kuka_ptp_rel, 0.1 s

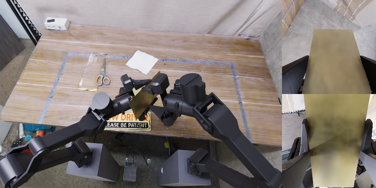R joints 43 53 61 -40 -19 90, 178 -14 299, 38 78 -49, -39 -34 -85, 77. L joints -43 59 25 42 18 -124, 216 -28 284, 47 -87 13, 40 35 85, 80. Camera -103 3 838, 48 1 -88, 7 -100 2

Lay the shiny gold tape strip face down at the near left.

R: PTP_REL {A1 -0.01, A2 0.00, A3 0.00, A4 0.02, A5 -0.01, A6 -0.11}
R: GRIP(71.5)
L: PTP_REL {A1 -0.37, A2 0.07, A3 -0.14, A4 0.30, A5 -0.59, A6 0.19}
L: GRIP(70.6)
